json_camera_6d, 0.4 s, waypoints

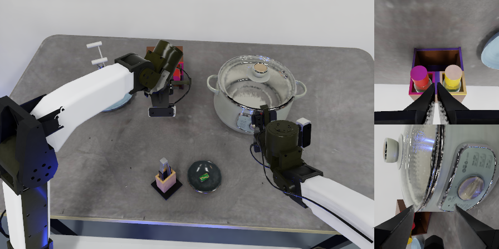R 187 -12 722, -7 -51 86, 19 84 51, 43. L -73 -114 775, 1 -5 100, -100 0 1, 0. Camera 726, 1 -58 -81
{"right": {"position": [0.187, -0.012, 0.722], "rotation": [0.978, -0.204, -0.036, 0.194, 0.837, 0.511], "gripper": 0.043}, "left": {"position": [-0.073, -0.114, 0.775], "rotation": [0.002, 0.999, 0.052, -1.000, 0.002, 0.009], "gripper": 0.000}}

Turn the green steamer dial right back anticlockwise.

{"right": {"position": [0.199, 0.054, 0.743], "rotation": [0.961, 0.241, 0.135, -0.266, 0.676, 0.687], "gripper": 0.042}, "left": {"position": [-0.073, -0.114, 0.775], "rotation": [0.001, 0.999, 0.051, -1.000, 0.001, 0.009], "gripper": 0.000}}
